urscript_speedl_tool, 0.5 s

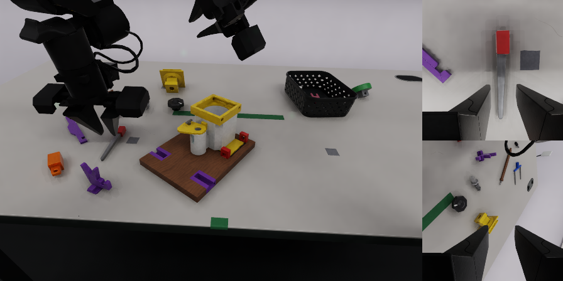R -20 80 455, -65 61 45, -51 -79 33, 28. L -202 258 374, 3 99 16, 100 -2 -8, 27. Camera 301, 1 60 80, 100 -2 0

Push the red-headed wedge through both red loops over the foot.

speedl(in_tool([0.000, 0.000, 0.000, 0.00, 0.00, 0.00]), a=5) # right
rq_move(171) # right
speedl(in_tool([0.000, 0.001, 0.032, 0.00, 0.00, 0.00]), a=5) # left
rq_move(171) # left
